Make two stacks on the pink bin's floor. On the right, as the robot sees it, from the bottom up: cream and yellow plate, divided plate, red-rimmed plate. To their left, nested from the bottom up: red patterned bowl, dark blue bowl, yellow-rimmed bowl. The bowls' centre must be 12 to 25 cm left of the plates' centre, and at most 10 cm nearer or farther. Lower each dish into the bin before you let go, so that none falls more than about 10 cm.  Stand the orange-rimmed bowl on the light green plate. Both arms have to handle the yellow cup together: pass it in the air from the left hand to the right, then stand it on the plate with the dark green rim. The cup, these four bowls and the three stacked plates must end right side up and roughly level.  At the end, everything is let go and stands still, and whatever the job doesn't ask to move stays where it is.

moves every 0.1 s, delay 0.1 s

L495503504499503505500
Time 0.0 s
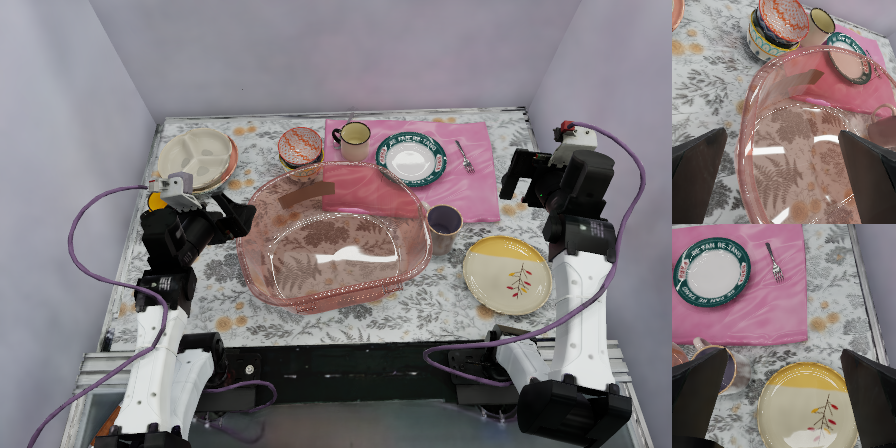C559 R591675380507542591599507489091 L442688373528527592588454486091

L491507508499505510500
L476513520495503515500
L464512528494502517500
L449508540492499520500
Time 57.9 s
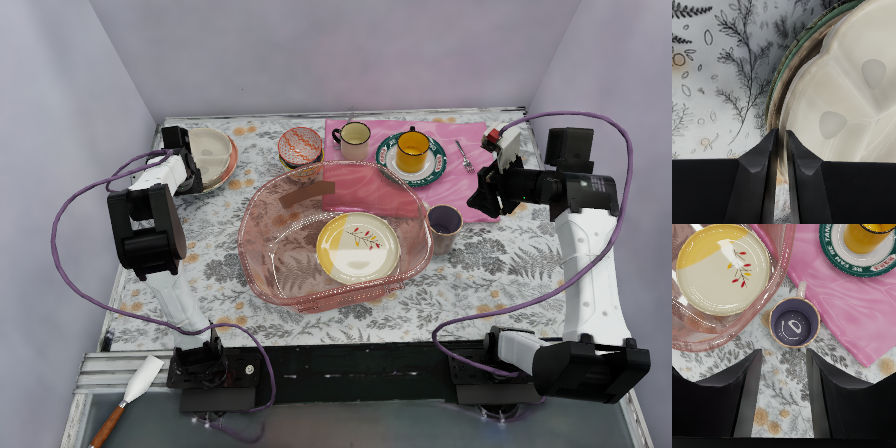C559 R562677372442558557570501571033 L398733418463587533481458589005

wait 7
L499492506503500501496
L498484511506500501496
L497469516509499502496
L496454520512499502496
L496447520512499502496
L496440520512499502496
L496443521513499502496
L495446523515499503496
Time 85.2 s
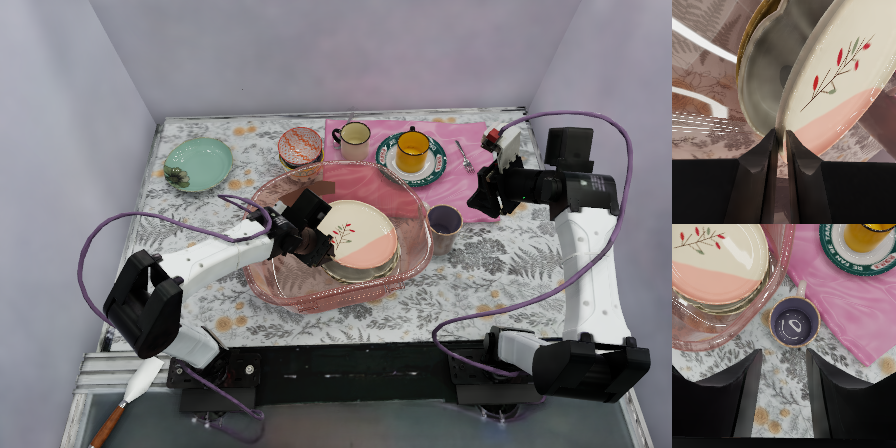C559 R562677372442559556570501571033 L490722362521590537562458566005

L487535485492500508496
L486532484491500509496
L486532484491500509496
L486532484491500509496
L486532484491500509496
L486532484491500509496
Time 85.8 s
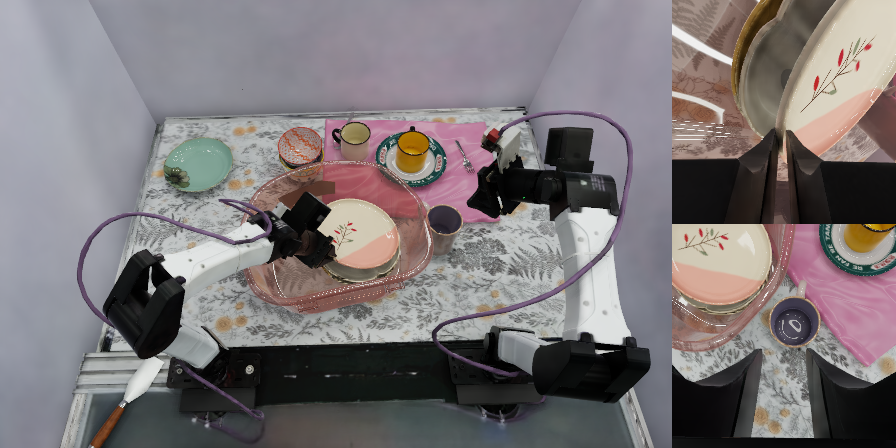C559 R562677372442559556570501571033 L490724362523589539561456566005

L486531485491500508496
L487527485492500508496
L488522486492501508496
L489519487493501507496
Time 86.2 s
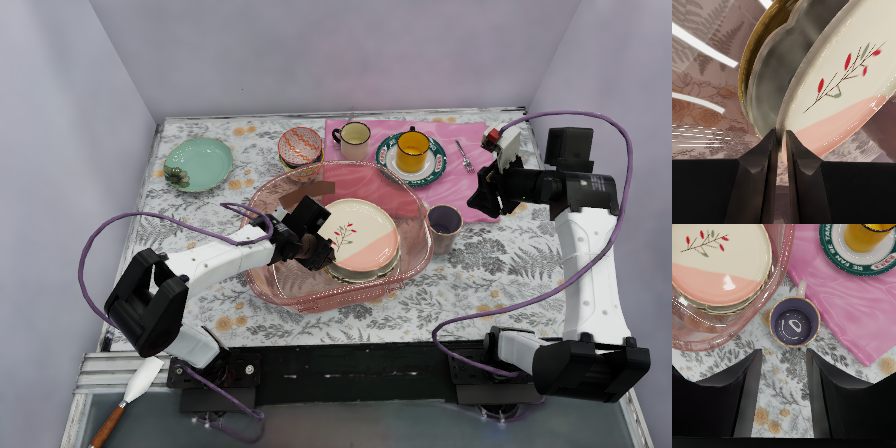C559 R562677372442559556570501571033 L490727362521590538561457567005

L489516487493501507496
L490512488494502506495
L491508488495502505495
L492507490496502504495
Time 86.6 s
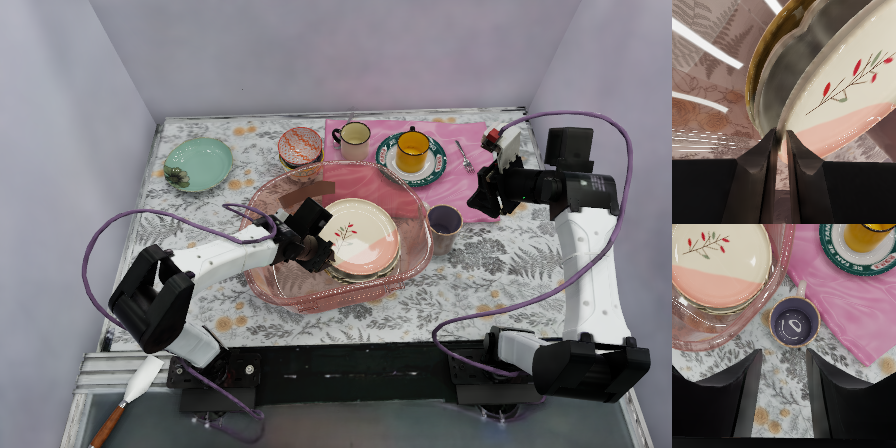C559 R562677372442559556570501571033 L489729361520591536561460568006

L492507490496502504495
L492507490496502504495
L492507490496502504495
L492507490496501504495
L493506491496501504495
L493506493497501504495
L494504495498501503495
L495503497
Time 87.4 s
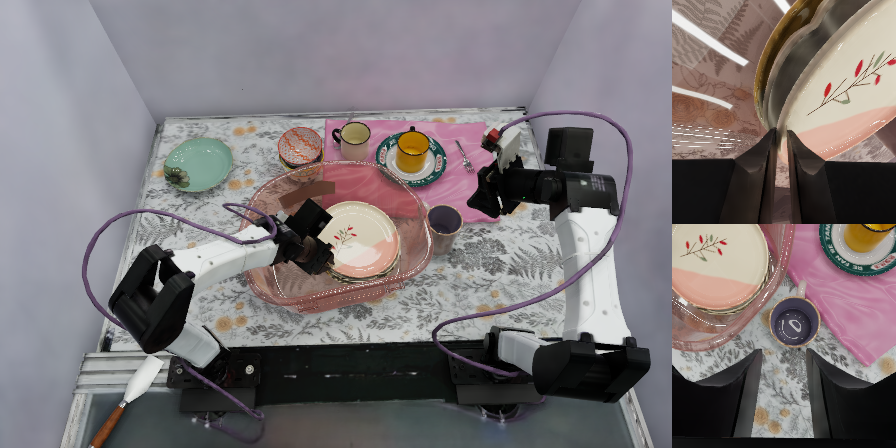C559 R562677372442559556570501571033 L489730360519592533562463569007

L496502499
L498501501
L499500503
L500498504
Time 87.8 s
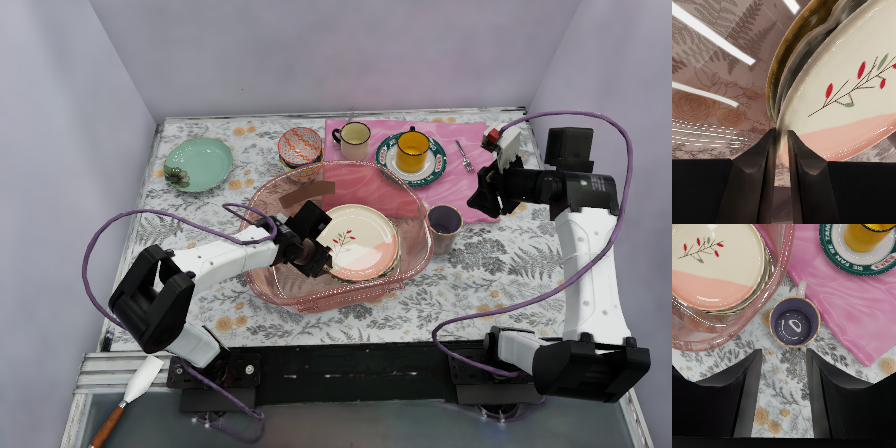C559 R562677372442559556570501571033 L487731358517593531564465569008

L501498504
L501498504
L501498504
L501498504
L501498504
L501498504
L501498504502499500525
L501498504502499500525
L503497505502499498522
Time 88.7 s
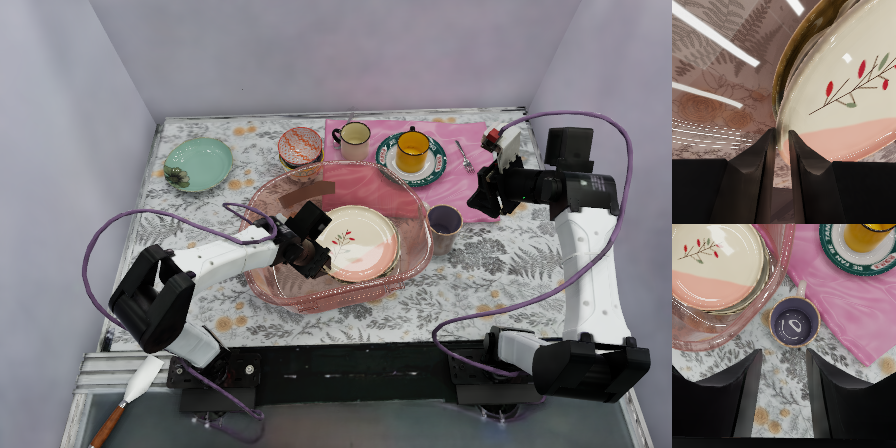C559 R562677372442559556570501571033 L485733357514595529566469569020

L513490512505498493500
L513490512505497493500
L513490512505497493500
L513491511504498493500
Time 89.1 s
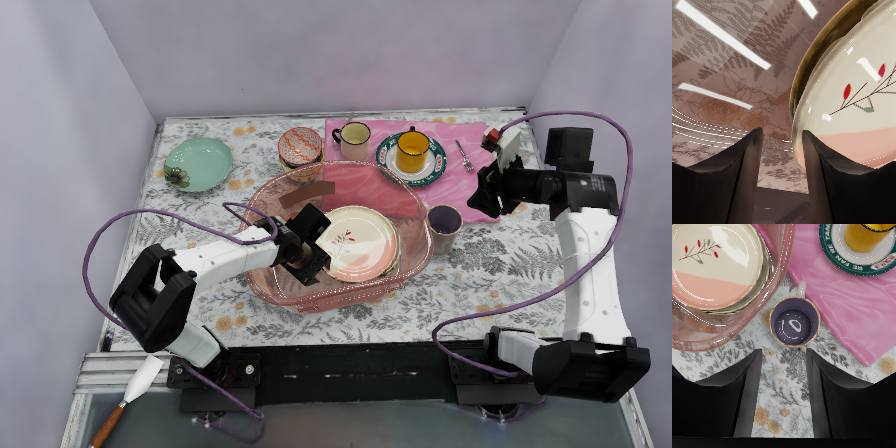C559 R562677372442559556570501571033 L484733356511595528567472569032

L512491510504498494500
L510492507503498494500
L502487499500499497500
L494483491498499500500
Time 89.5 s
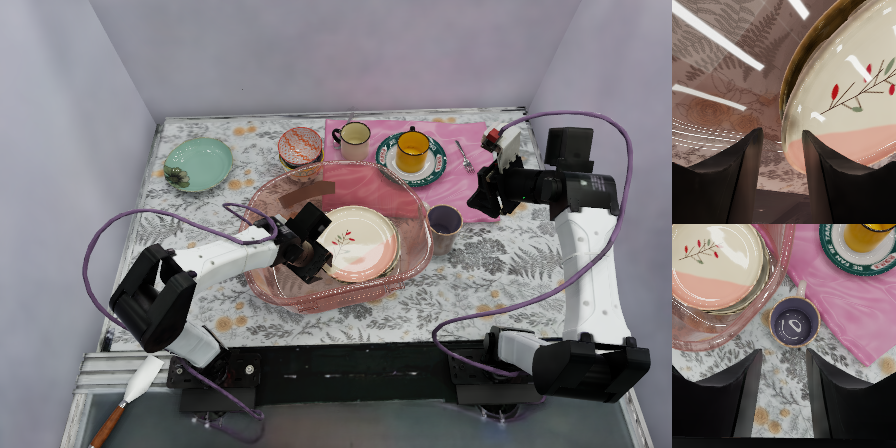C559 R562677372442559556570501571033 L485733357513594531566469569032

L485468488500502505500
L478452489502505508500
L477434500507510512500
L476427508509514516500
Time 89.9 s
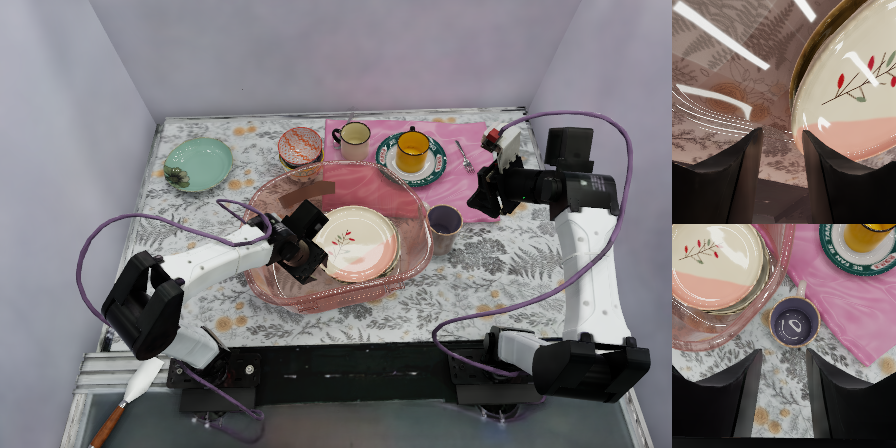C559 R562677372442559556570501571033 L482726355510595530567471568032

L475430521510515519500
L474435531510516520500
L474446548509515521500
L473455562509515520500
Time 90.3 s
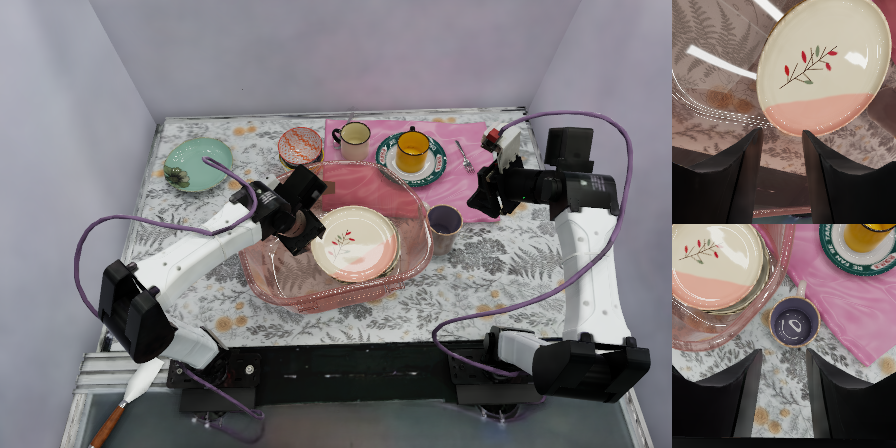C559 R562677372442559556570501571033 L480703364505590542578470555032

L471469570508514519500
L469478574507513517500
L466488575506512514500
L466495577506511512500
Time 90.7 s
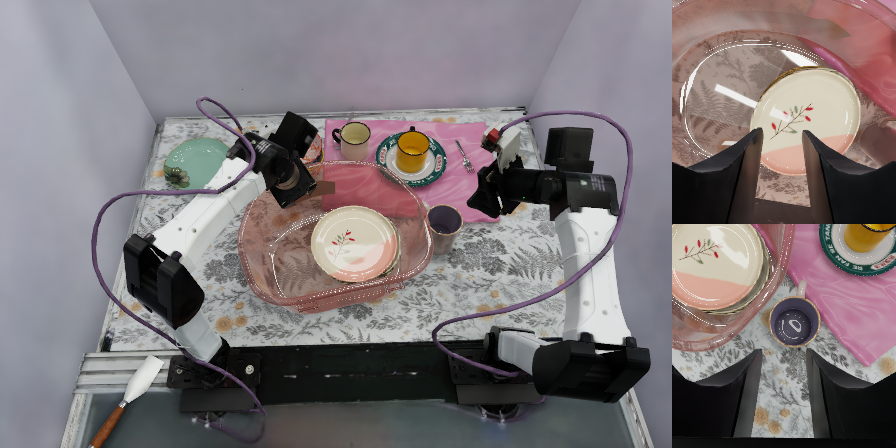C559 R562677372442559556570501571033 L473694387496587549586478546032

L466501577505510509500
L470502580506510506500
L475501579507510504500
L478501576507509502500
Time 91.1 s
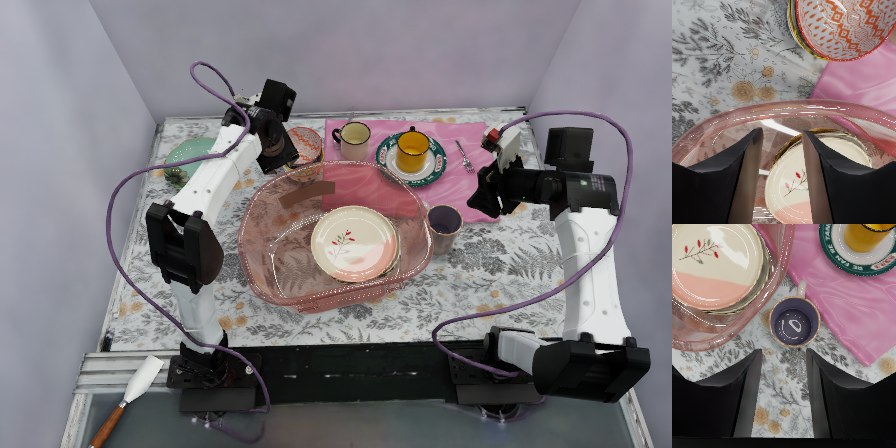C559 R562677372442559556570501571033 L461698411488586550589487543032

L484501563506509501500
L489501553506508500500
L495502534505507500500
L500502522504506499500
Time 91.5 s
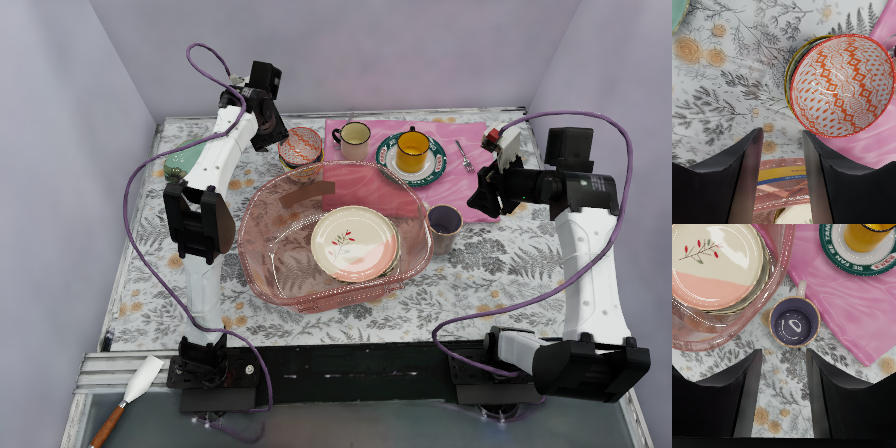C559 R562677372442559556570501571033 L454703430487584553591489540032

L503497513504506498500
L504493510504505498500
L503492509504504498500
L502493508503503498500
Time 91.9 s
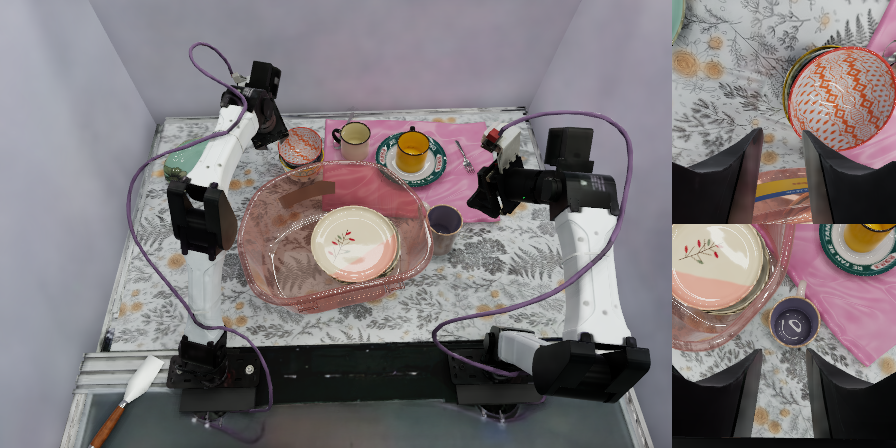C559 R562677372442559556570501571033 L454705432488583554592489537032

L502493507503503498500
L502493507503503498500
L502492507503502498500
L501493506503502498500
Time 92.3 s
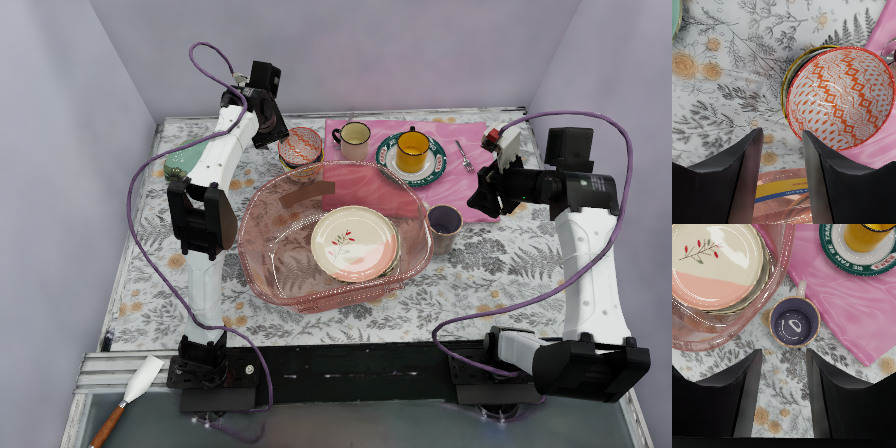C559 R562677372442559556570501571033 L454705433489583554593489536032

L501495504
L500498501
hold
hold
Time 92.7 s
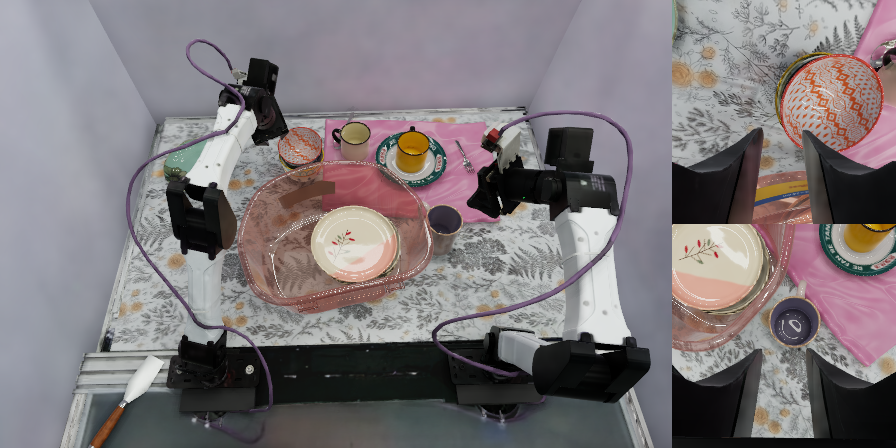C559 R562677372442559556570501571033 L455703435491582557593486534032

hold
L500507502501502499500
L500515505503505499500
L500526507504507498500
L500526508505509498500
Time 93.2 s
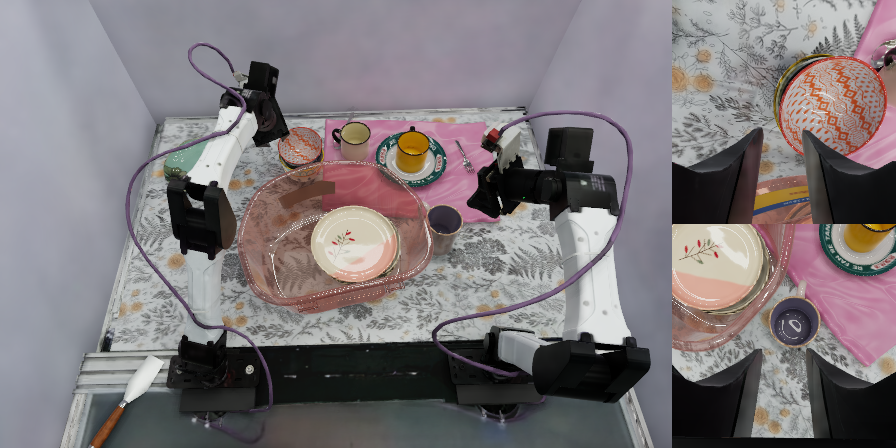C559 R562677372442559556570501571033 L455708436493583556594486532032

L503511511508507497500
L505497513510505497500
L507492511510503497500
L506495507507502498500
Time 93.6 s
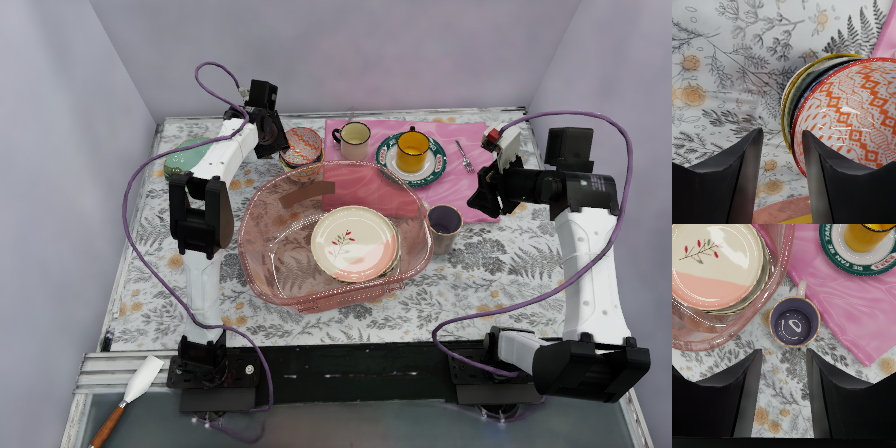C559 R562677372442559556570501571033 L454719438497582557595485526032

L504494502505501499500
L504490501504501499500
L503490499503501499500
L502491497
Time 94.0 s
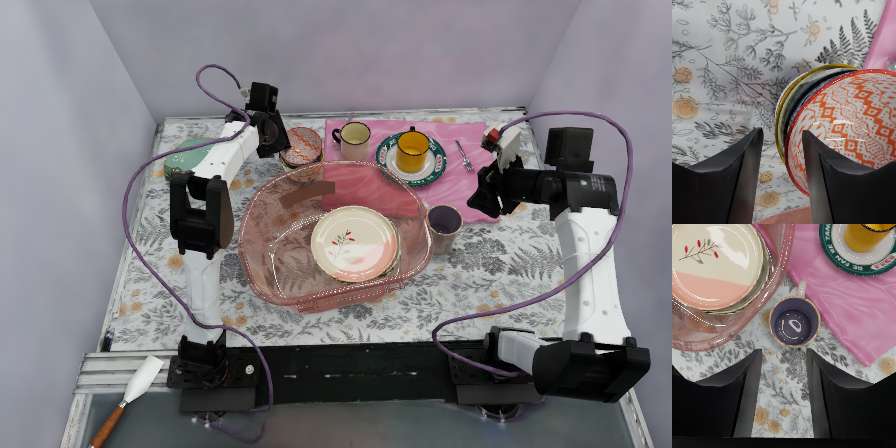C559 R562677372442559556570501571033 L455720440499580560595483525032

L502491496
L502492496
L502491496
L502490497
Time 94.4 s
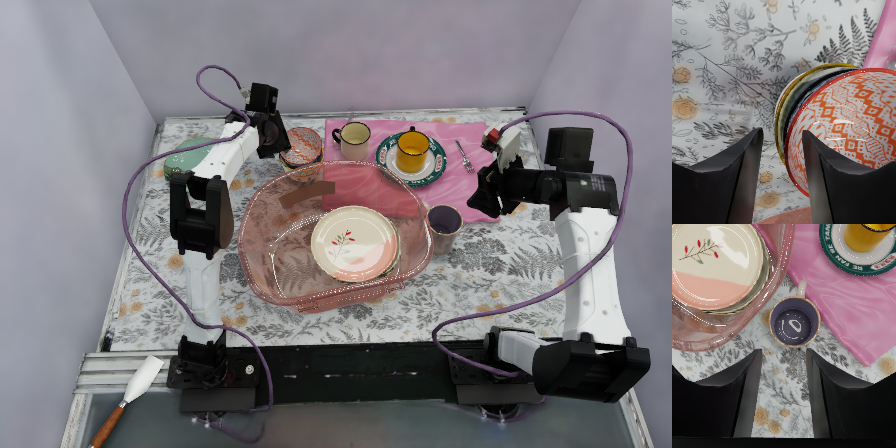C559 R562677372442559556570501571033 L455721439499580560595483525032

L501491499
L500495499
hold
L500504499
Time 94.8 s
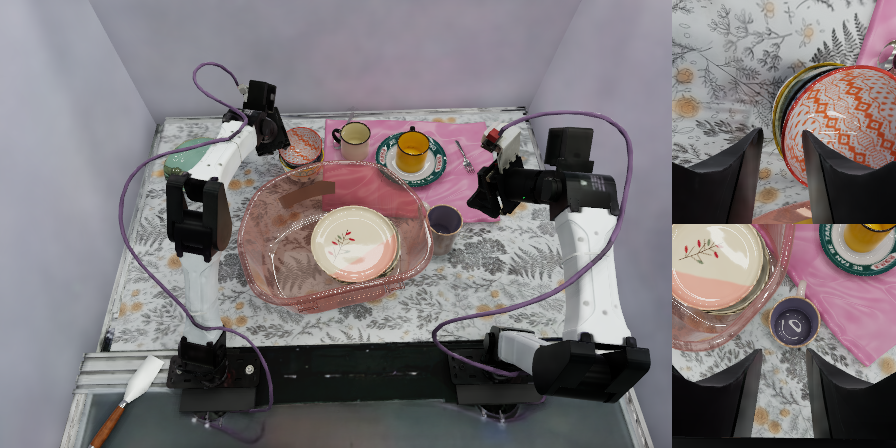C559 R562677372442559556570501571033 L455717439500579562595481524032

L500505499
L500504500
L500504500
L500504500
L500503500
L500503500
L500503500
L500503500
L500503500499500500468
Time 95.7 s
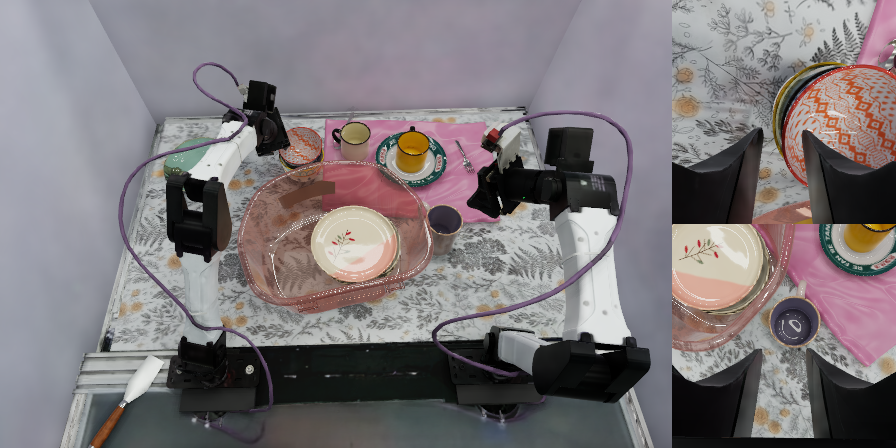C559 R562677372442559556570501571033 L455717439500579561595482524032

L500503500499500500468
L500503500499500500480
L499503500
L499503500
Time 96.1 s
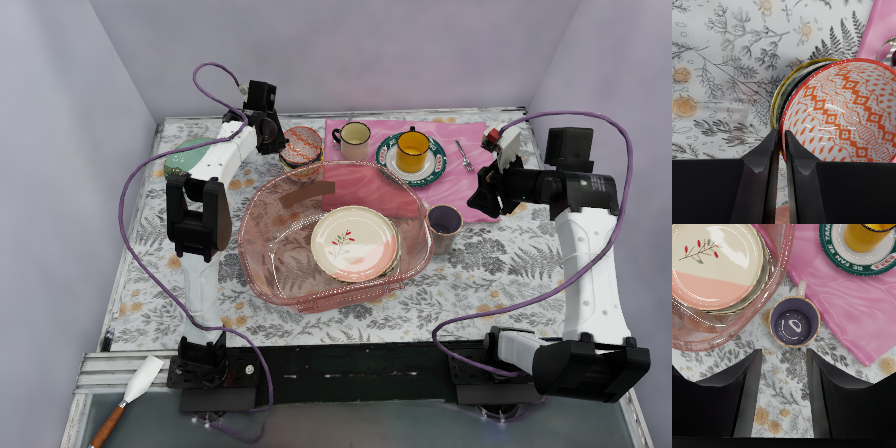C559 R562677372442559556570501571033 L456717439501579561595481523003

L499503500
L498503500
L498503500
L499503500
L499503500
L499503500
L498502500
L500494503502499500498
L501485505504499499498
L501470506504499499498
L501454507505499499498
L501448507506499499498
L502448506507499498498
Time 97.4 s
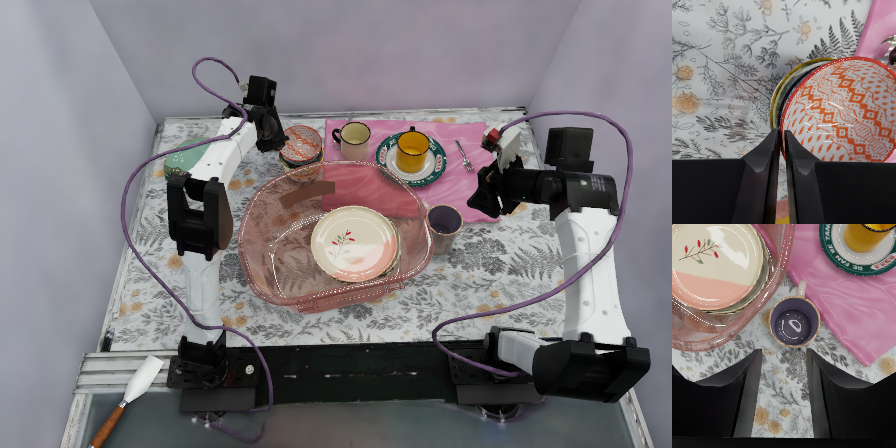C559 R562677372442559556570501571033 L456713439500580560595482524003

L501461503506500498498
L502474502504500498498
L502483502503500498498
L503484504504500498498
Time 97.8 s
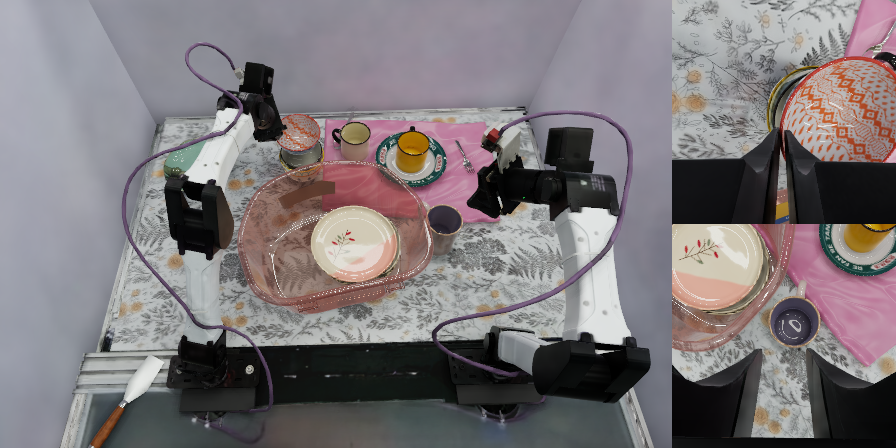C559 R562677372442559556570501571033 L455706439499579561595482524003

L503481506506500497498
L504477507507501497498
L504477508507501497498
L505478507507501497498
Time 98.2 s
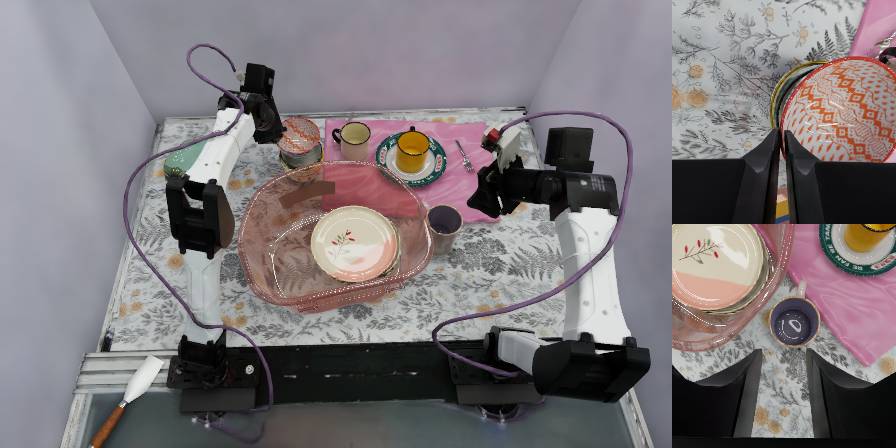C559 R562677372442559556570501571033 L455707439499580560595483525003

L504484505506501497498
L503490502503501498498
L502492500502500498498
L502493498
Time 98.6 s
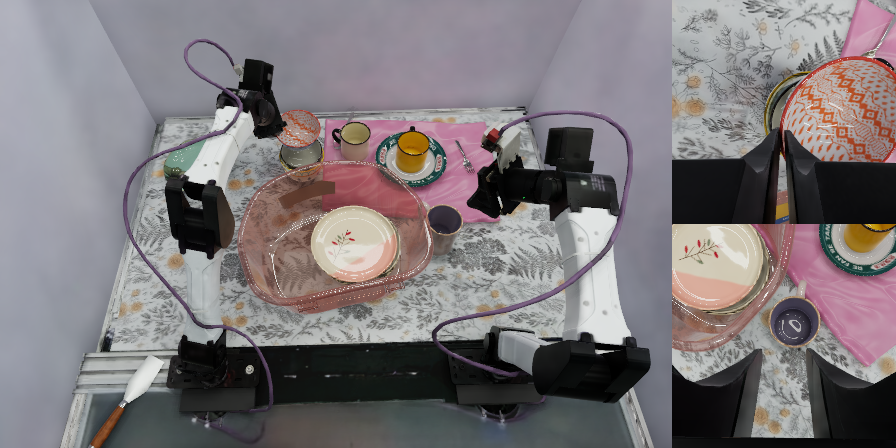C559 R562677372442559556570501571033 L455704441499577563595481524003

L501494498
L501494499
L500495499
L500496499
hold
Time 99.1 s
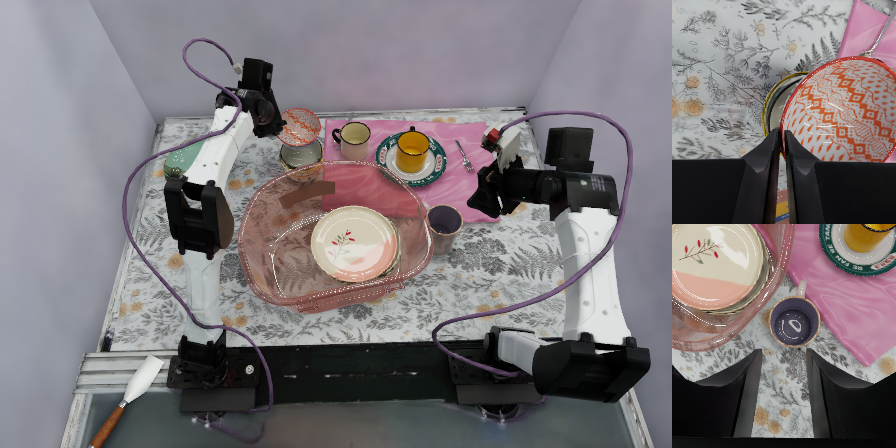C559 R562677372442559556570501571033 L456702441500577564595480524003

hold
L500503499
L500503499
L500503499
L500503499
L500503499
L500503499
L499502500
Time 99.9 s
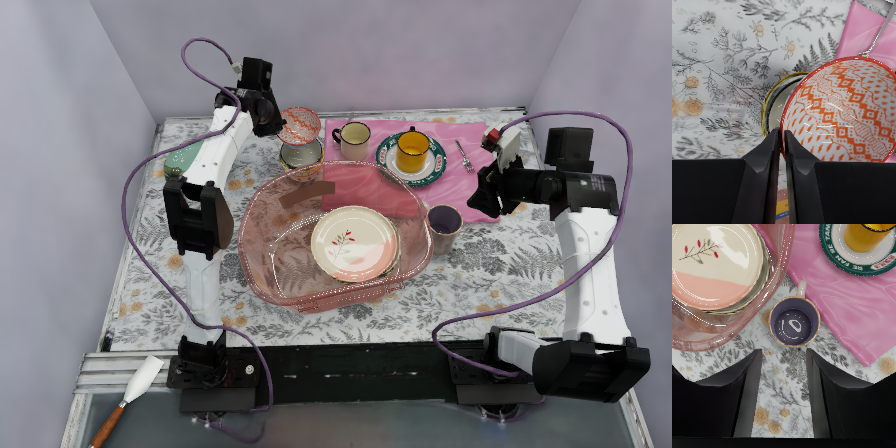C559 R562677372442559556570501571033 L456702441500576564595479524003

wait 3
L501491499501504500498
L502482498502508500498
L505463494504517499498
L507445490506525499498
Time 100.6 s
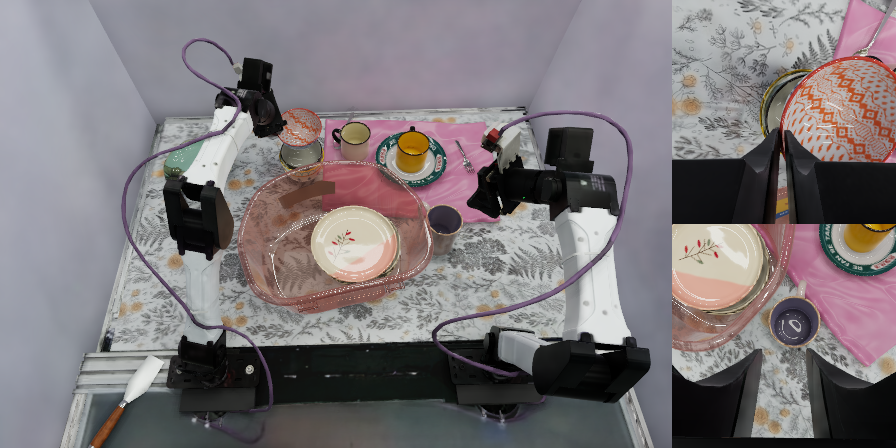C559 R562677372442559556570501571033 L457702440503577564595479522003

L508433479507533499498
L509434468507539500498
L512455448502544502498
L516471433498548504498
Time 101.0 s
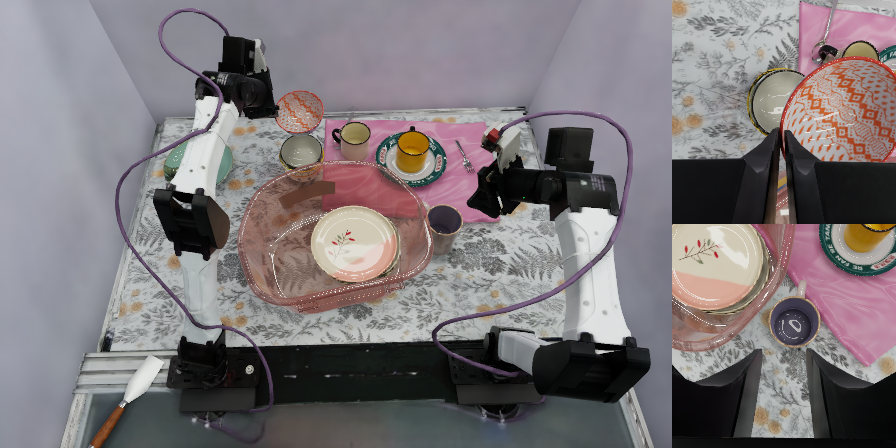C559 R562677372442559556570501571033 L459683437522570568597476494003

L519491417495550506498
L521505408493552507498
L520526406491553508498
L520534411492554508498
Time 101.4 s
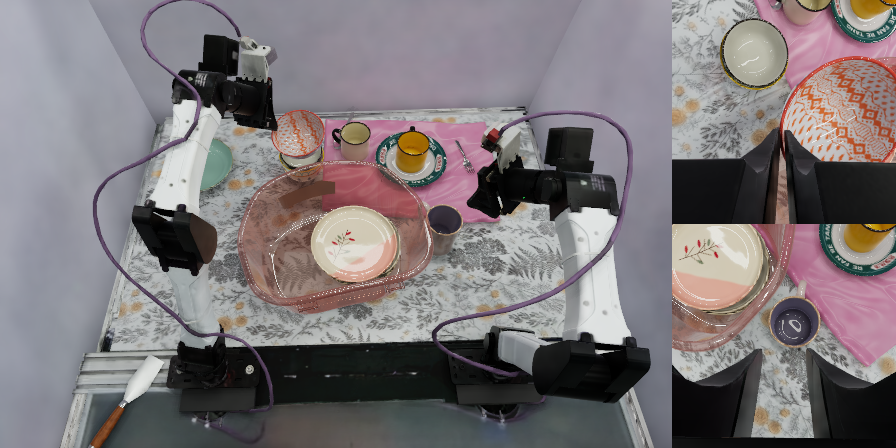C559 R562677372442559556570501571033 L462675416544572553587480455003

L521549421492555507498
L521558427492556507498
L518565437492555506498
L514568443493554505498
